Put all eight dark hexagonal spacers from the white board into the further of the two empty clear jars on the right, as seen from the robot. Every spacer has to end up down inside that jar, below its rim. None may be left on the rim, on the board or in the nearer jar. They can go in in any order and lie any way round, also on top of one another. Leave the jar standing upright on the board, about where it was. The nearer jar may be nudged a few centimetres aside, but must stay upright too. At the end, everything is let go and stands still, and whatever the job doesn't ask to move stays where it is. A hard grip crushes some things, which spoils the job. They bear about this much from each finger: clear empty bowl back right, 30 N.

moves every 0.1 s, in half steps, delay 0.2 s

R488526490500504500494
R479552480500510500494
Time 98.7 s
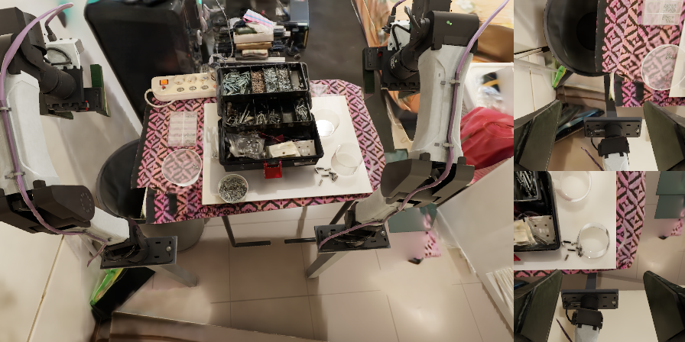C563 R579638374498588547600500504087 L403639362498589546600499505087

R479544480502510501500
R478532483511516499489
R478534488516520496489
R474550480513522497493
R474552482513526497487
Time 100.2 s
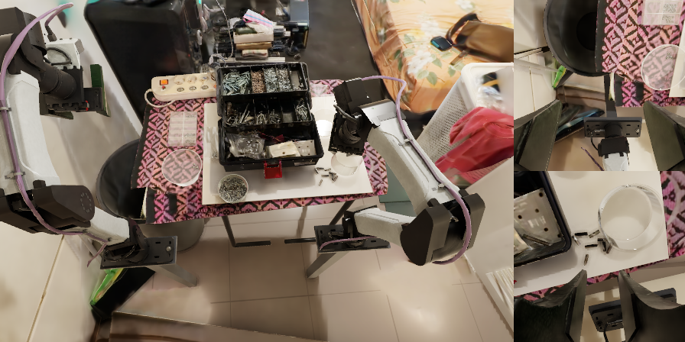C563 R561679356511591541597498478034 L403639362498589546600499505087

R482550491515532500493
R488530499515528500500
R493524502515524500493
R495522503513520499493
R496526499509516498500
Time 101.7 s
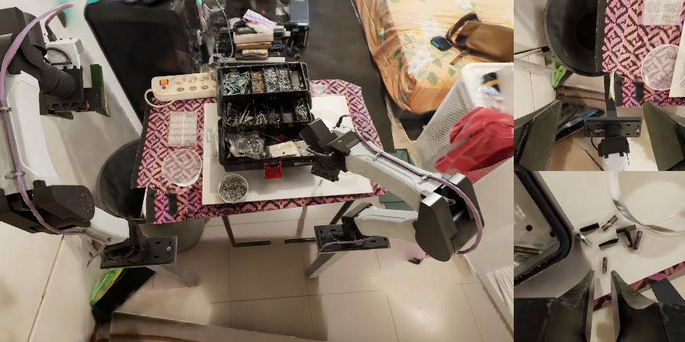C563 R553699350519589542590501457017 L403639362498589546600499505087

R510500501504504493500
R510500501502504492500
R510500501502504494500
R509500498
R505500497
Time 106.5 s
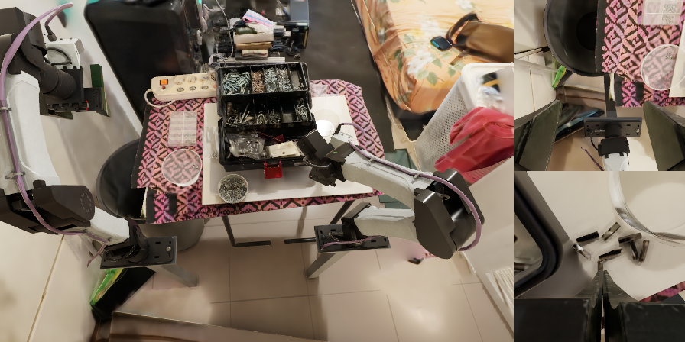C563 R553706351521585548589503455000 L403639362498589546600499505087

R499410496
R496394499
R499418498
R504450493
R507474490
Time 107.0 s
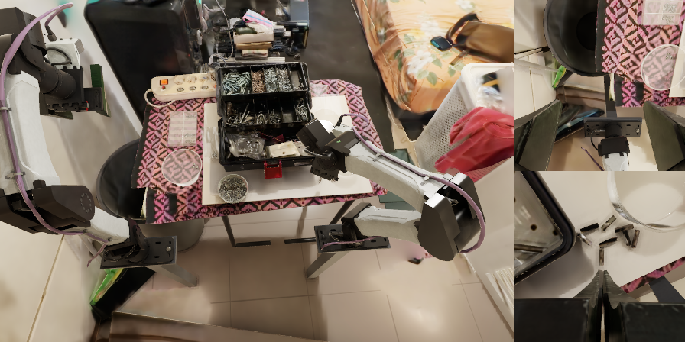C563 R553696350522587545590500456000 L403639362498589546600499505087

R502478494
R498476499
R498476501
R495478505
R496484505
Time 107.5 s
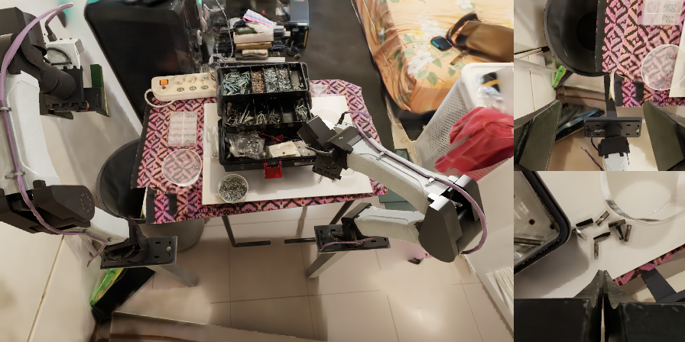C563 R554693349523588542590498456000 L403639362498589546600499505087

R499492504
hold
hold
hold
hold
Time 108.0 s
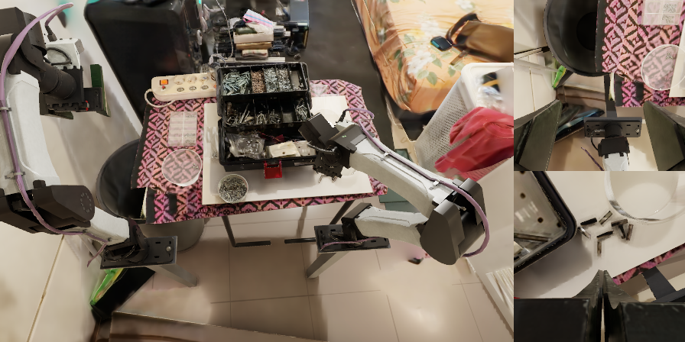C563 R553691349521587544590500456000 L403639362498589546600499505087

R499514504504502499517
R498524506507502496517
R498534508509502496513
R500540506510504494500
R497536512514504495500
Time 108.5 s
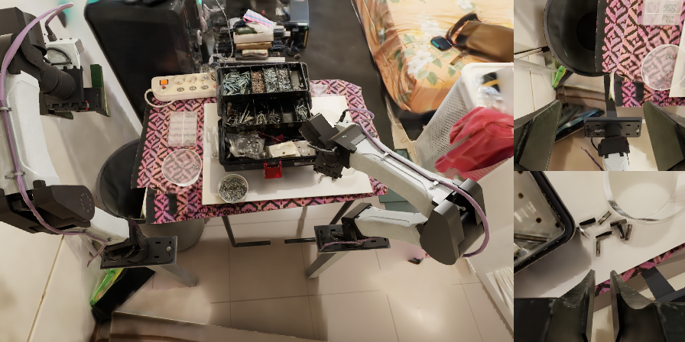C563 R554692349522588543590499457016 L403639362498589546600499505087

R495530517516504496500
R495528517516504496500
R497528518514506495500
R496530515514506495500
R498526514511506497500
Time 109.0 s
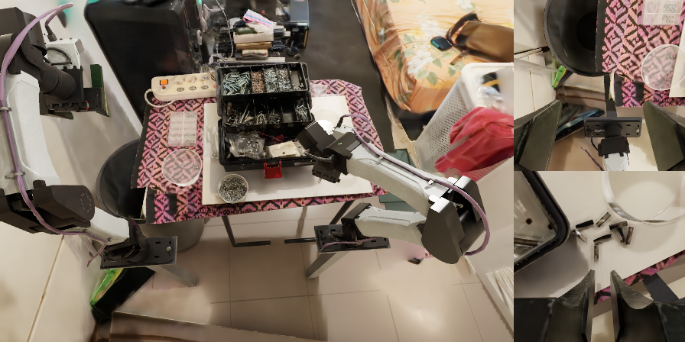C563 R554696348523586546590498457016 L403639362498589546600499505087

R499522510509504498500
R499516510509504498500
R500516508507504498500
R502514509507504498500
R502514507507504498500
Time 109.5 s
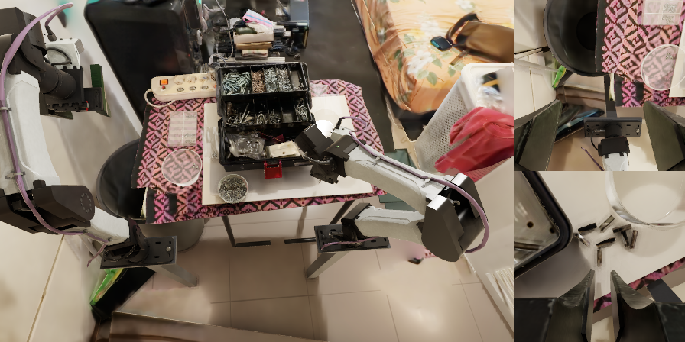C563 R553698349524585548590499456016 L403639362498589546600499505087

R500512506505502497500
R499508504
R499502504
hold
hold
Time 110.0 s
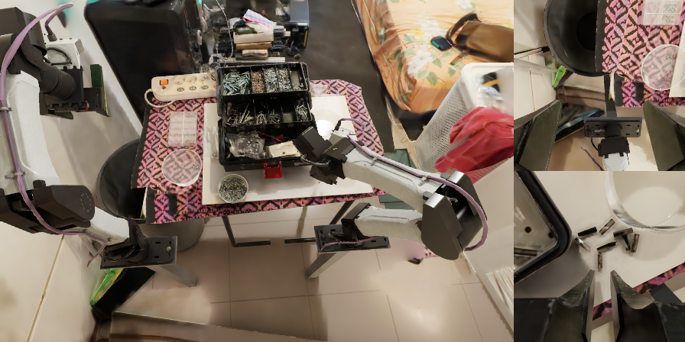C563 R554700350525583550589499455016 L403639362498589546600499505087

hold
hold
R500514500
R498526499
R498532501
R495524503
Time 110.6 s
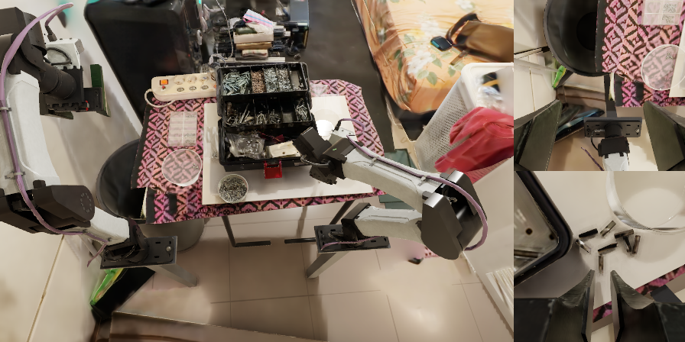C563 R554701350526583550589499455016 L403639362498589546600499505087

R492516506
R492514506
R495516505
R495518503
R495518503
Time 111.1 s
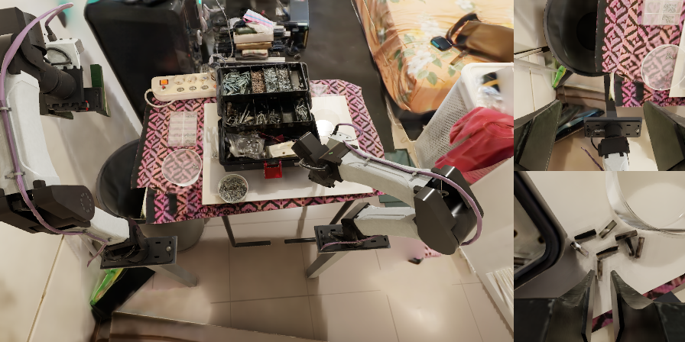C563 R554706350526583549589498455016 L403639362498589546600499505087

R495514503
R497508503
R498508499
R499508498
R499508498
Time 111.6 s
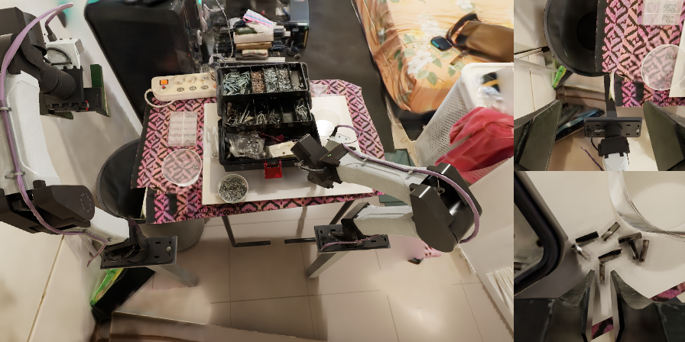C563 R553707351526582550589499455016 L403639362498589546600499505087

R499508498
R499508498
R499508498
R499508498
R499508498
R499508498
R499508498
R499508498
R499508498
R499508498498500501493
R499508498498500501493
R499508496
R497508495
R497508495
R497508495
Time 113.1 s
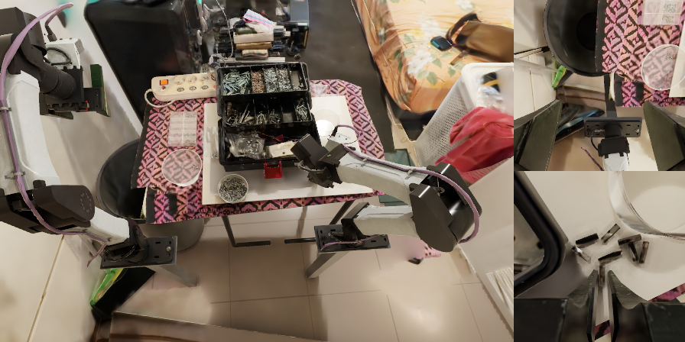C563 R554707351526582551589499455010 L403639362498589546600499505087

R497508495496500501490
R497508495496500501490
R495508495
R495506495
R495506496
R495494495
R495480495
R495458495
R493436496
R493410496
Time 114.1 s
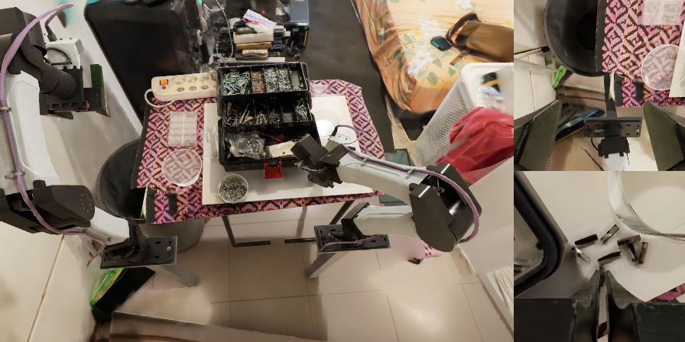C563 R554707351527582551589499455005 L403639362498589546600499505087

R498398491
R504426485494500500496
R510458478490498497496
R513482475490498497496
R510484480492498500496
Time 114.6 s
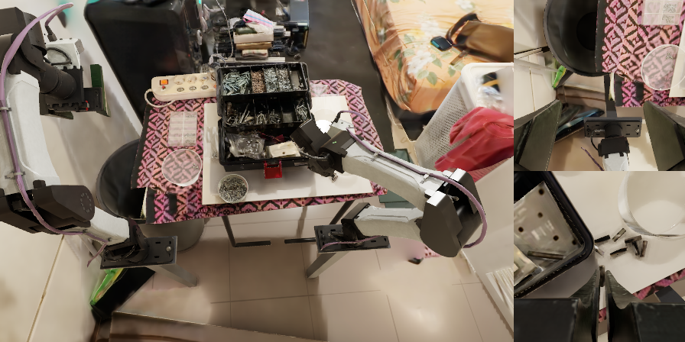C563 R551694354525581553589502454005 L403639362498589546600499505087

R504482485
R502482486
R501484490
R500488494
R501496496
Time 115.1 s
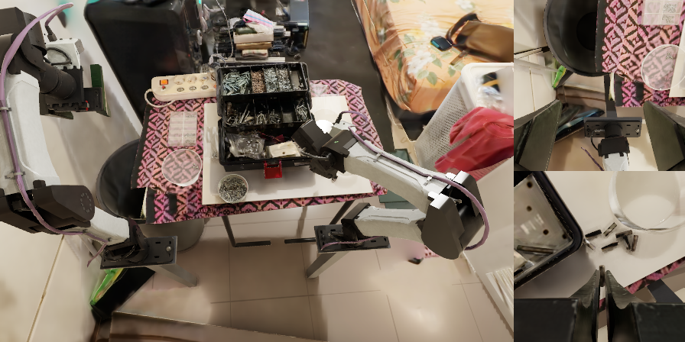C563 R553693352526582551589500455005 L403639362498589546600499505087

hold
hold
hold
hold
R518492524502492499496
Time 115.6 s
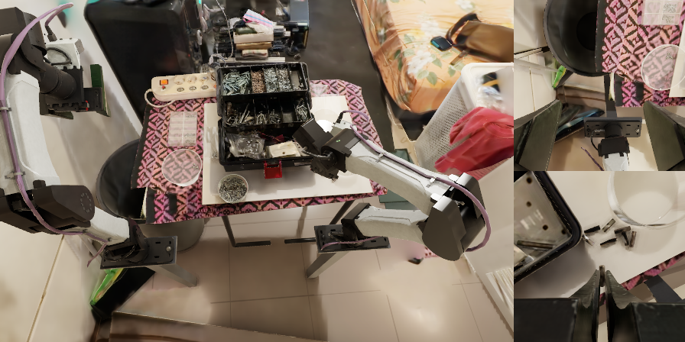C563 R553692351525583550589500455005 L403639362498589546600499505087

R539488546502486499496
R547484561504482501496
R526486580506472502496
R503488594506462502496
R490486609508458502496
R485488591510466503496
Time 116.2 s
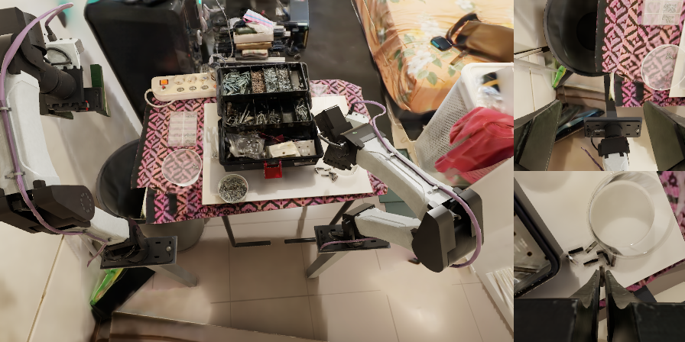C563 R562690357525584548591497458005 L403639362498589546600499505087

R485488593512466503496
R485488600511464505496
R491488616511464505496
R488490594511470505496
R488488594513468504496
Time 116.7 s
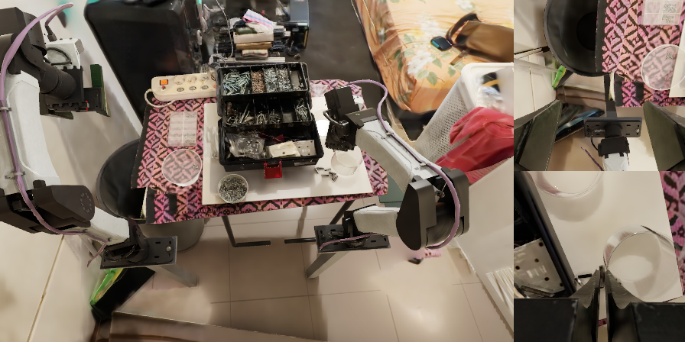C563 R562689371515585550597497476005 L403639362498589546600499505087

R489488599513468504496
R493488616513466504496
R493492593512474503496
R491508591512474503496
R491524591511474505496
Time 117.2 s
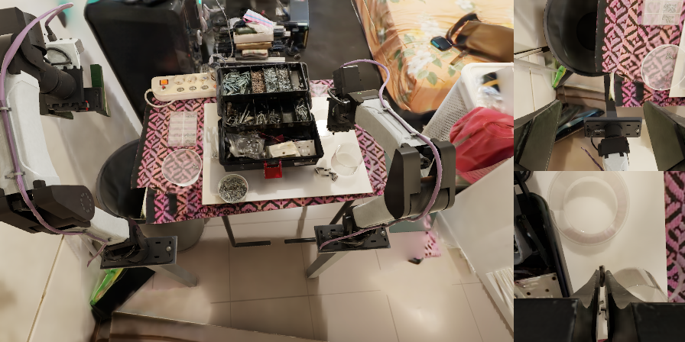C563 R563688386506585552600498492005 L403639362498589546600499505087

R495534600511474505496
R494526581513478506496
R492526566515484504496
R489526555515490504496
R492536550513494504496
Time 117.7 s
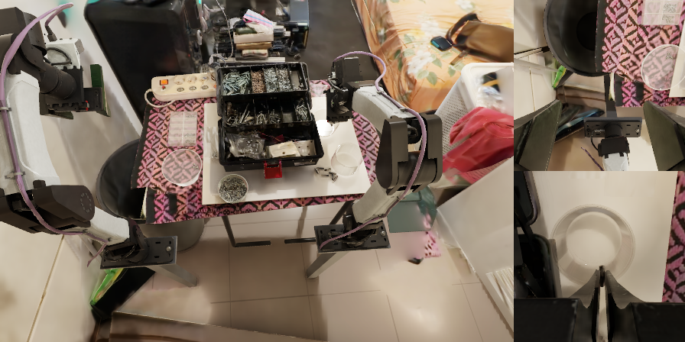C563 R563693397499586552600498505005 L403639362498589546600499505087

R495540542512496503496
R496538536510496503496
R496538528507496504496
R497540524505498504496
R499542520505498504496
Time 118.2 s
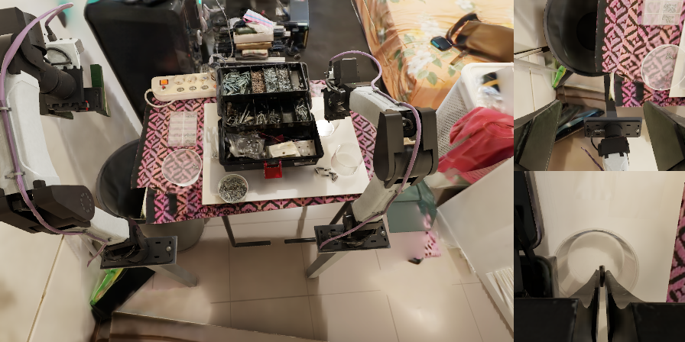C563 R562696402497584555600499508005 L403639362498589546600499505087

R499542518505498504496
R499542518505498504496
R500536516
R500530516
R501524513505498504514
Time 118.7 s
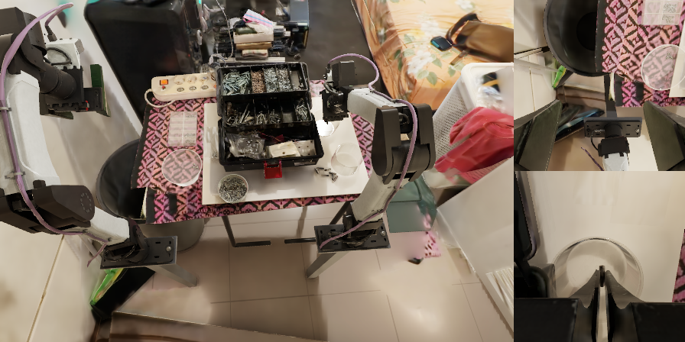C563 R562700403496583555600499509005 L403639362498589546600499505087

R501524513503498503513
R499524510503500503510
R499524510
R500522508
R499510510
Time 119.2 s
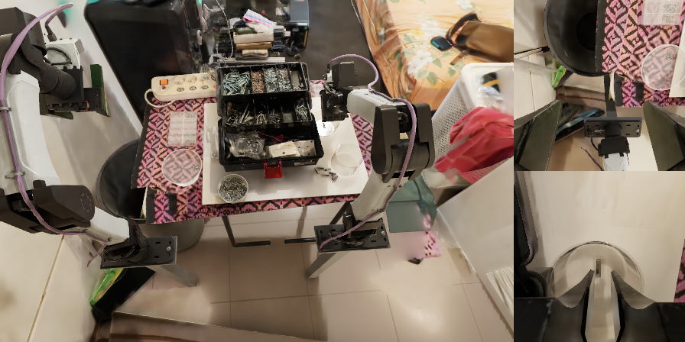C563 R562701404496583555600499509017 L403639362498589546600499505087

R499500512
R497496510
R499498504
hold
hold
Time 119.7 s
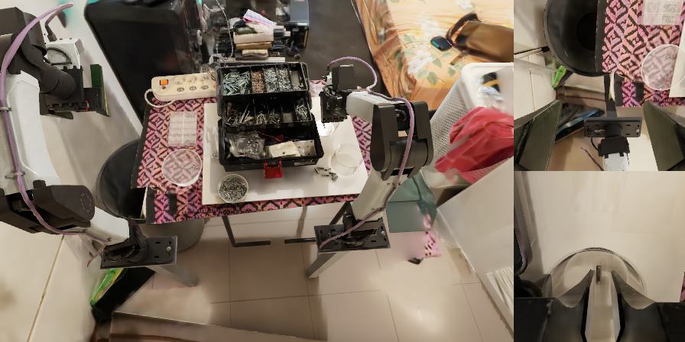C563 R562703405495582557600500509017 L403639362498589546600499505087

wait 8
R501468490
R500438484
R500404461504508499500
R498366446515516500500
R495378428520522501500
R493418411519524499500
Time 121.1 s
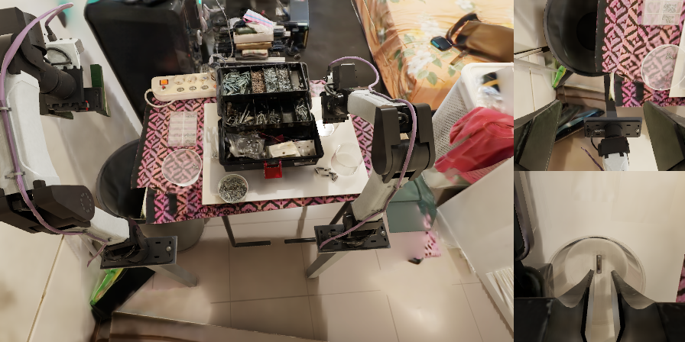C563 R562698402495583556600500508017 L403639362498589546600499505087

R493468398509526498500
R498492396505528497500
R500484402509532496500
R503478407514532495500
R507476408516534496500
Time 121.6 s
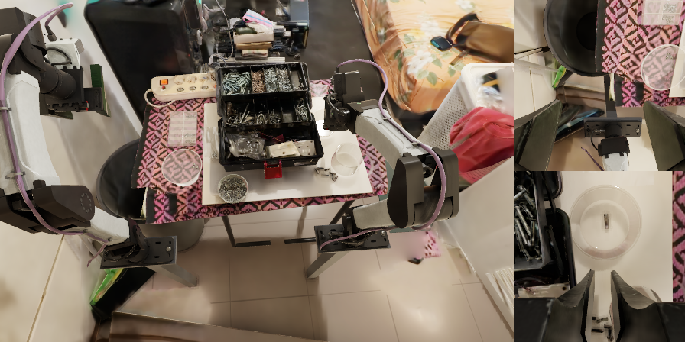C563 R559686386501576565600501498017 L403639362498589546600499505087

R513482406516536494500
R518486405516536494500
R532488405514538494500
R548490408515540492500
R559492408515540492500
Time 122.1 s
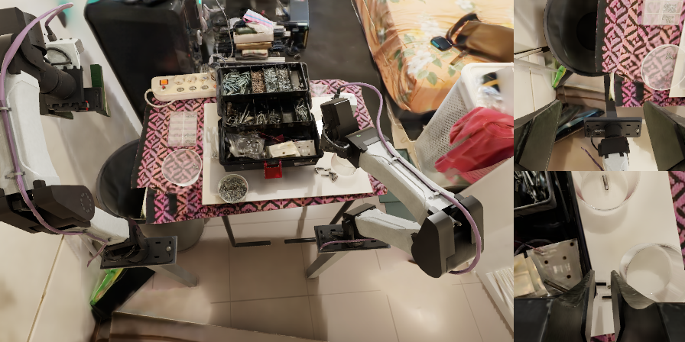C563 R556683368509570571599501486017 L403639362498589546600499505087

R565516416513538489500
R571536424514538487500
R571546437512536487500
R558554462511532489500
R547560488515528492500
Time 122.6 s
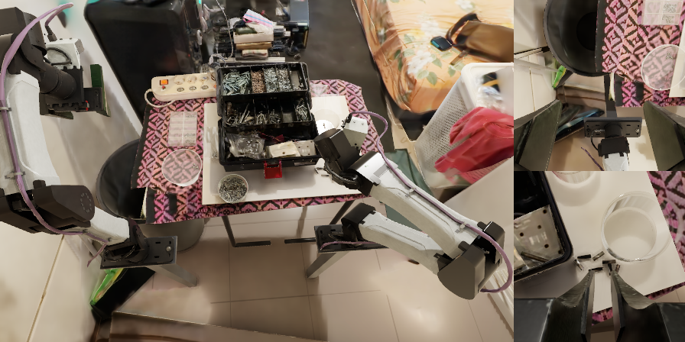C563 R561687353521565573596501471017 L403639362498589546600499505087

R535548499514522494500
R520536512516514496500
R508524523518510501500
R512512532516508500500
R516498540515506500500
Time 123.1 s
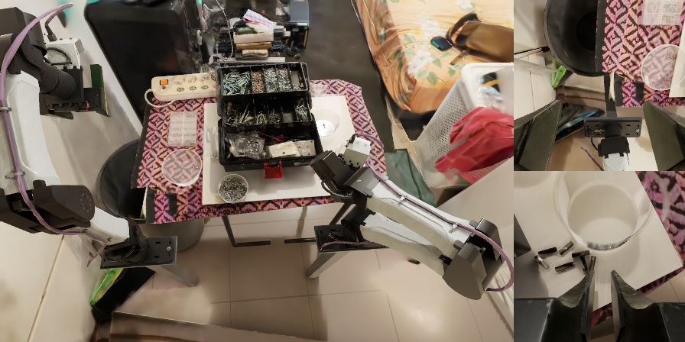C563 R567700348532563571592497461017 L403639362498589546600499505087

R518484548515504500500
R512486547511498499500
R511490544507494498500
R509490544505492497500
R508490546507492498500
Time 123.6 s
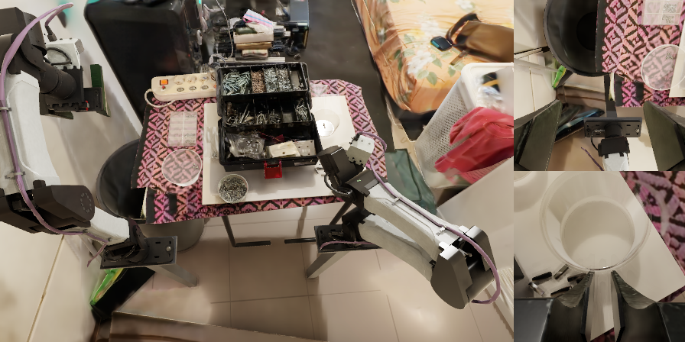C563 R571702354536561571589500455017 L403639362498589546600499505087

R506488545507492498500
R503488536509492498500
R497486526509492498500
R490478508509494498500
R488476492508498500500
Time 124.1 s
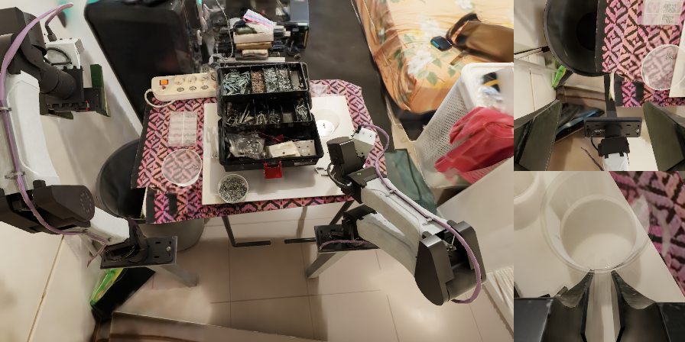C563 R573703360535561571590499457017 L403639362498589546600499505087

R492478490506500500500
R494466476505502497500
R495452465505506497500
R497452472507508496500
R511462484507512496500
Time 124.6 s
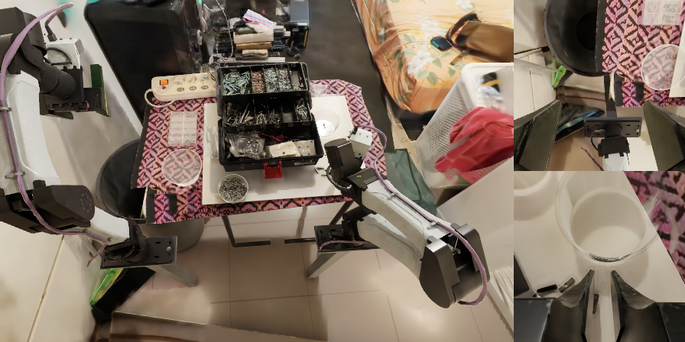C563 R570702358531561573592499462017 L403639362498589546600499505087

R522478489504514495500
R521480493504510495500
R515476498507508496500
R512474501507508496500
R510478503507506498500
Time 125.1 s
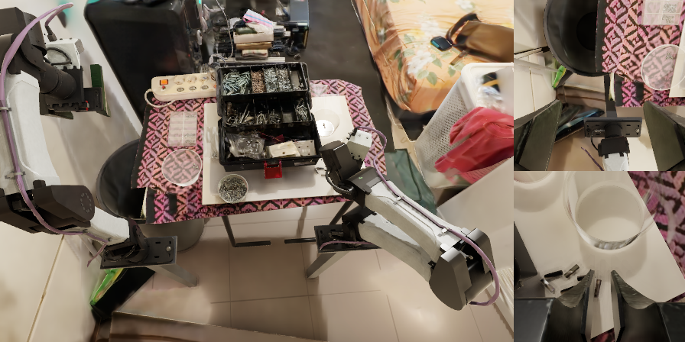C563 R569699355531561573592499461017 L403639362498589546600499505087

R505484504506504500500
R502494501
hold
hold
hold
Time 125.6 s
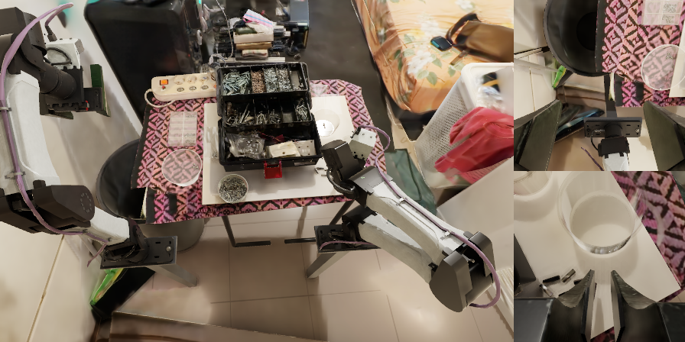C563 R571696356535558573591500458017 L403639362498589546600499505087

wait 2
R492494500498486501500
R485486500496474501500
R482488499491460502500
R478494498489450501500
R476500497486442498500
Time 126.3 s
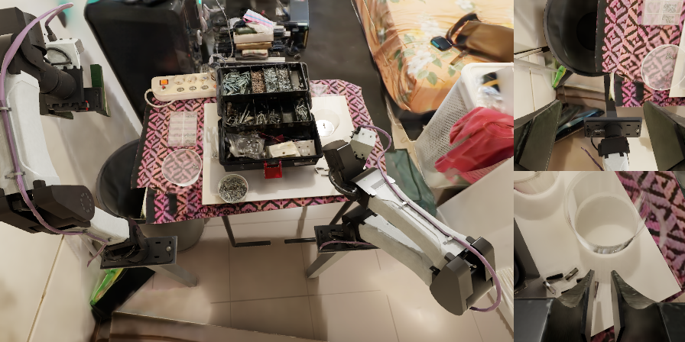C563 R570695356530558576593501463017 L403639362498589546600499505087

R469506498484434498500
R465508499484430498500
R461506500488426499500
R454502502490422499500
R453496504493422502500
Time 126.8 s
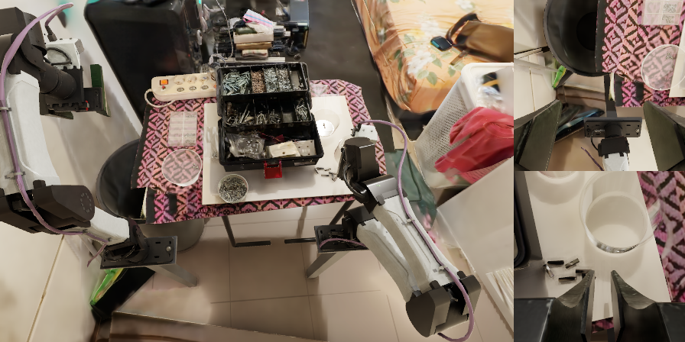C563 R570694355511563577599500486017 L403639362498589546600499505087

R453492506495422503500
R453492504495422503500
R452494501496422501500
R454494500498422501500
R456492500499424502500
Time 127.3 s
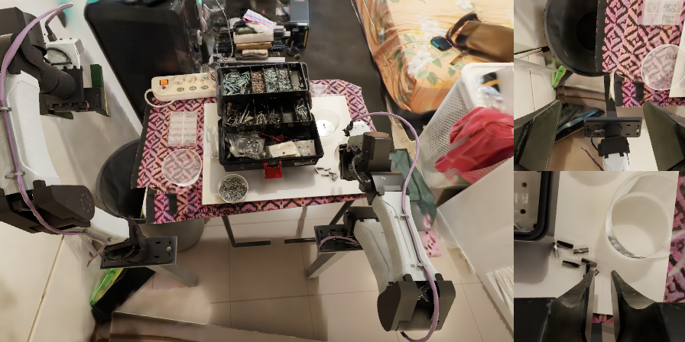C563 R567695355486569571598499521017 L403639362498589546600499505087

R459492499499426504500
R459492499499426504500
R461494498501428504500
R464496496501430504500
R464496494501432504500
